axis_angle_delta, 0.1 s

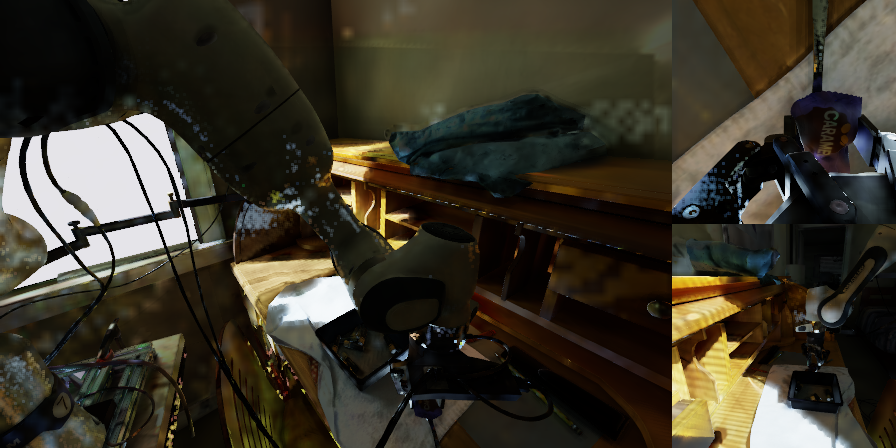R 600 -126 33, 0 1 -100, -93 38 0, 43. Camera 361 -382 532, 30 87 -39, 94 -35 -6

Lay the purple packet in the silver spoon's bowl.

position: 0.6 -0.3 -0.6; rotation: -0.76 -0.33 0.56 0.8; gripper: 7.7
